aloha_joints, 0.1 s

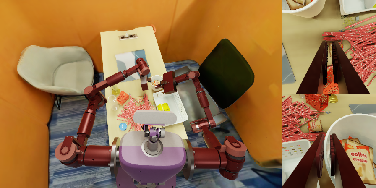R joints 157 -90 68 67 -117 87 -64, 560 -68 138, 5 76 -65, 99 3 11, 7. L joints -10 93 -17 -64 -79 95 18, 551 25 161, 0 -14 -99, -99 -11 2, 5. Camera -91 45 1225, 47 1 -88, 2 -100 0
[-0.175, 1.629, -0.291, -1.114, -1.384, 1.657, 0.316, 0.05, 2.745, -1.563, 1.181, 1.169, -2.051, 1.522, -1.121, 0.07]

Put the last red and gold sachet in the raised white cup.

[-0.103, 1.545, -0.255, -1.257, -1.327, 1.672, 0.202, 0.05, 2.745, -1.563, 1.181, 1.169, -2.051, 1.522, -1.121, 0.00]
